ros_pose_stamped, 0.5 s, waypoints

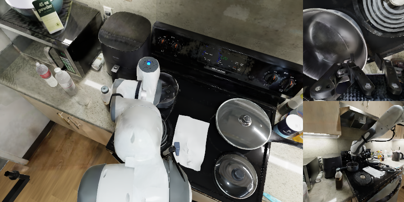R 616 149 105, 17 8 -98, -79 61 -9, 49. Camera 151 3 979, 45 12 -89, 25 -97 0
pose: {position: {x: 0.6159, y: 0.1487, z: 0.1050}, orientation: {x: -0.442, y: 0.892, z: -0.002, w: 0.096}}
gripper: {position: 0.0490}

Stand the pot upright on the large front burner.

pose: {position: {x: 0.6168, y: 0.1520, z: 0.0764}, orientation: {x: -0.440, y: 0.892, z: 0.008, w: 0.100}}
gripper: {position: 0.0486}
